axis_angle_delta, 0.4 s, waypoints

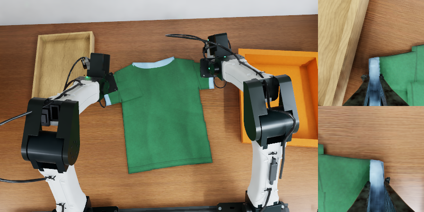R 514 -182 18, 48 1 -88, 2 -100 0, 11. L 455 222 24, 47 15 -87, 30 -95 0, 11. Camera 15 10 903, 37 1 -93, -3 -100 -2

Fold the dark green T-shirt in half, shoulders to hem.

right position: -1.6 -1.2 1.5; rotation: 0.03 -0.99 -0.14 2.3; gripper: 0.0
left position: -2.5 -0.9 0.9; rotation: 0.44 -0.86 -0.24 1.2; gripper: 0.0
